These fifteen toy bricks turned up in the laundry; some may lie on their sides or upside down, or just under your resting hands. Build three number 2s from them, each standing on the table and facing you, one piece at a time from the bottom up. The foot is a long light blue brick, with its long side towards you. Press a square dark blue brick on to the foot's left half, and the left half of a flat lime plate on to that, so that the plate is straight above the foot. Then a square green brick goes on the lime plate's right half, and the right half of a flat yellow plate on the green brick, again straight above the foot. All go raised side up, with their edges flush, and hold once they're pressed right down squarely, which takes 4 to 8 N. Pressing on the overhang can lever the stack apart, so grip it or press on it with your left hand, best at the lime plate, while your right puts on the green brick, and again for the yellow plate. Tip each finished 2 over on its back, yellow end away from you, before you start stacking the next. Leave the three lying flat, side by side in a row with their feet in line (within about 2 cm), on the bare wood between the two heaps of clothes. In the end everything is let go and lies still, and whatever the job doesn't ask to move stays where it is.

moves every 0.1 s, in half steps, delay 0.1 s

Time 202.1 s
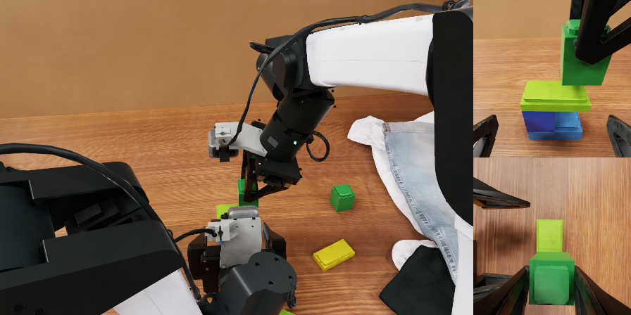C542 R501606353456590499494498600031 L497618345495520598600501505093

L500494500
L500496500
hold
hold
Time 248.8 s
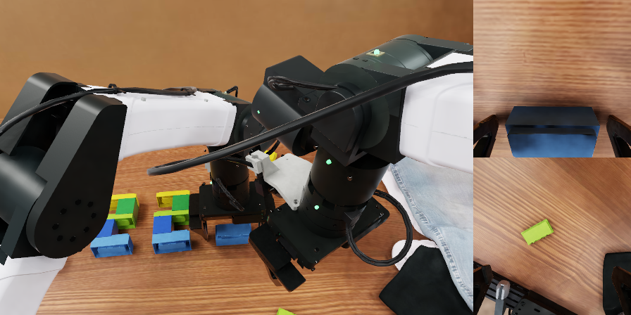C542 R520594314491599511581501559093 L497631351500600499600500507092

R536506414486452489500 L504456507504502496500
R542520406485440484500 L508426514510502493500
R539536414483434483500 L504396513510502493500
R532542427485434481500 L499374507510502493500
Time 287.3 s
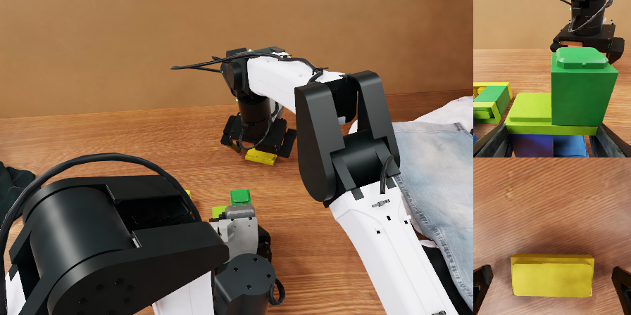C542 R511632403509596526593501464093 L496620351493508599600500507061

R501506496499500499491
R501506496497500500491
R501506496497500500487
R501506496497500500491
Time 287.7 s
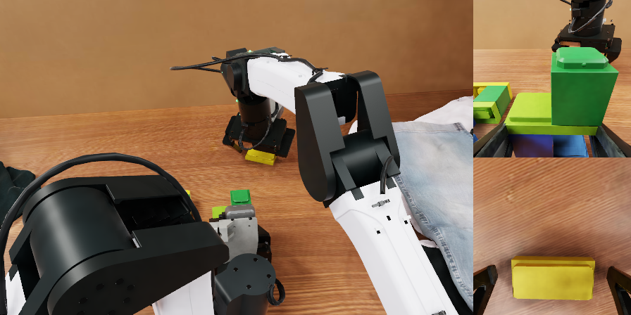C542 R511632403509596527593501464083 L496620351493508599600500507061

R500506497499500501485
R500506497499498501489
R500506497499500501480
R501508496499500501485
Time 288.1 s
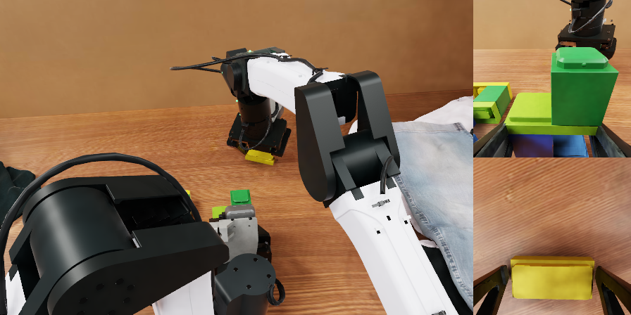C542 R511632403510596527593501464064 L496620351493508599600500507061

R499476499500500500490
R499446499501498501491
R492412491501496501491
R482384493503494503490
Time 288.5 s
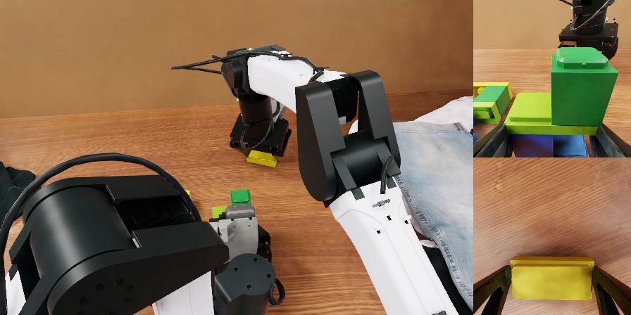C542 R513630400511597523593497464061 L496620351493508599600500507061

R471332473511486506490
R459304459520478512490
R458300415521466513490
R453284389530458516490
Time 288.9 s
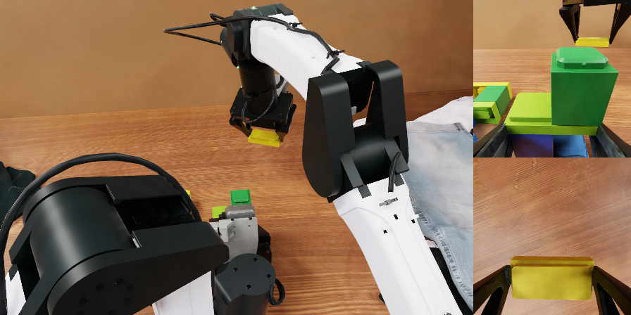C542 R513611395510597523595498468061 L496620351493508599600500507061

R456306364531452514490
R461342348527450513490
R469412351515454507490
R475462363508458503490
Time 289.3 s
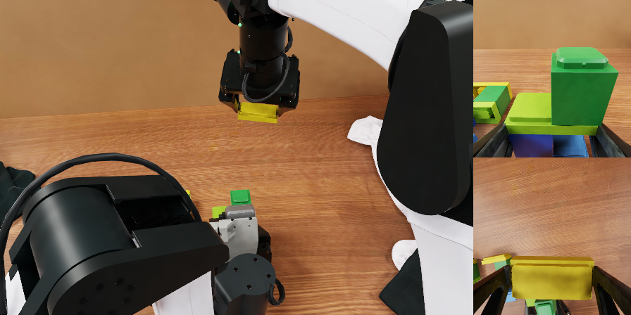C542 R508583373497593537599508489061 L496620351493508599600500507061

R467530389497468497490
R456572409490474493490
R451588442487482493490
R457584464492490494490
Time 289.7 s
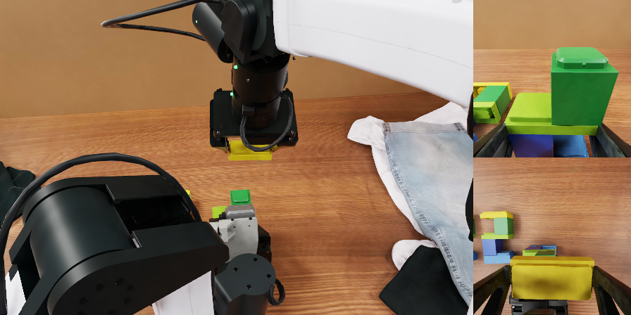C542 R503590356494594533600505505061 L496620351493508599600500507061

R465560487497496497490
R475554488494498497490
R485530493
R489510497
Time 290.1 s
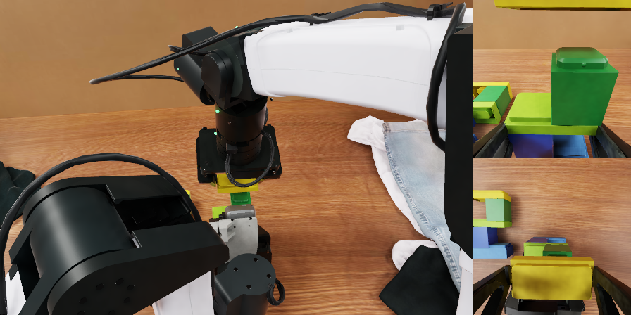C542 R499600353495596529600503507061 L496620351493508599600500507061

R489500497
R489500497
R489500497
R489500497
R492500497
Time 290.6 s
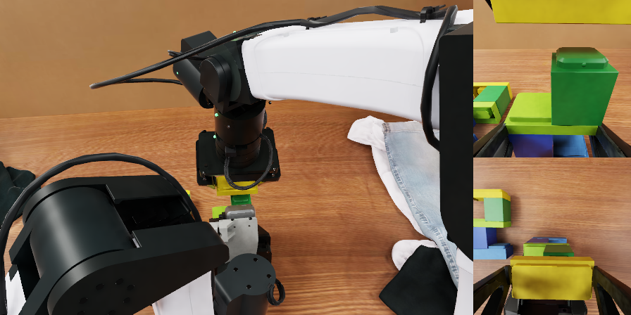C542 R498601353495596529600504507061 L496620351493508599600500507061

R496500499
hold
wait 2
R499504499
R496508499
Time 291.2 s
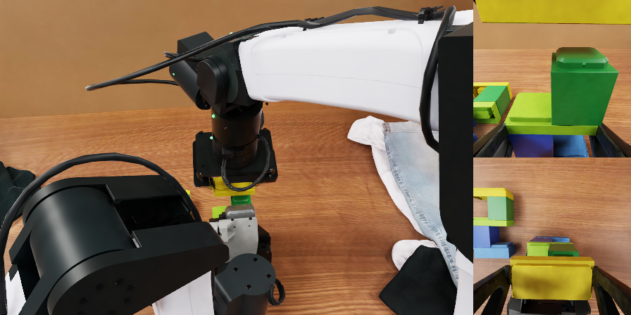C542 R497601352494595529600504508061 L496620351493508599600500507061

R496512496499502499490
R497514497
R499510499
R499508499
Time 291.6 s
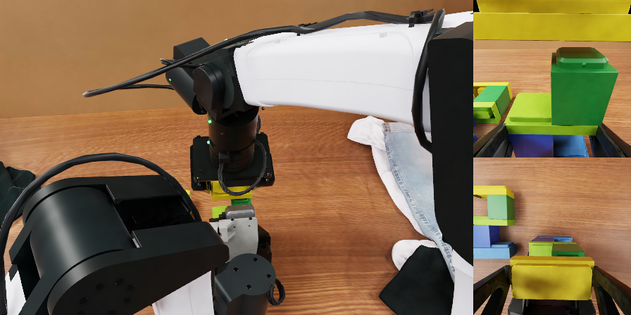C542 R496603352494596529600504508061 L496620351493508599600500507061

hold
hold
hold
hold
